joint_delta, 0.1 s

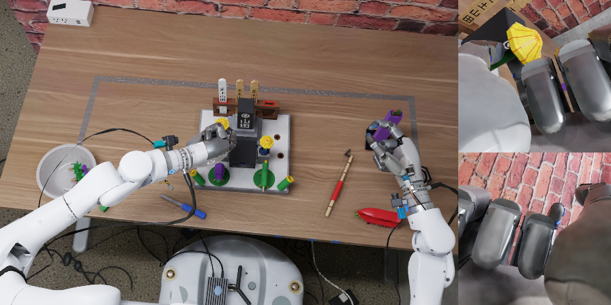R joints -78 -28 26 -115 39 -9 27, 505 -297 318, 37 90 24, -90 28 34, 21, tips -23 -148 238, -20 -175 237, -2 -142 143, 18 -144 136, 36 -150 126. L joints 36 67 36 -132 125 -20 12, 527 60 222, 96 -13 -25, -12 -99 5, 7, tips -40 155 226, -40 168 226, -14 143 136, 7 145 130, 26 151 122. Camera -9 -10 1352, 38 4 -92, 10 -100 0

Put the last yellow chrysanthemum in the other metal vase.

R500500500500500500500502t500499500i500501500m500500500r500500500 L507499503505509507502493t500500500m500500500l500500500
